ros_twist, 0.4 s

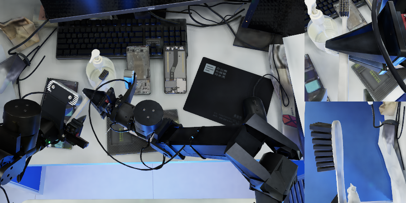R 311 142 188, 53 85 -3, -2 -2 -100, 7. L 256 167 193, 63 -41 -66, -54 -84 1, 38. Camera -2 -4 866, 39 -2 -92, -1 -100 1

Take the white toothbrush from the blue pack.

right_twist: {linear: {x: 0.001, y: 0.000, z: 0.000}, angular: {x: 0.00, y: 0.00, z: 0.00}}
right_gripper: {position: 0.000}
left_twist: {linear: {x: -0.010, y: 0.014, z: -0.002}, angular: {x: -1.09, y: 0.53, z: 0.14}}
left_gripper: {position: 0.046}
